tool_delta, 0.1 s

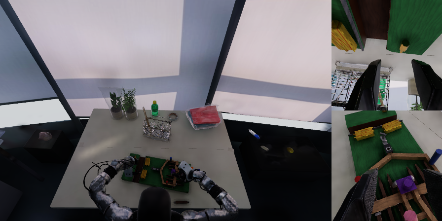R 87 933 389, -74 50 45, 52 0 85, 50. L -180 992 479, 13 83 54, -99 9 11, 36. Camera 1073, 2 73 69, 100 -3 0

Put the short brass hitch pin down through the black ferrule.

R500500500500500500501 L496510501499495510501
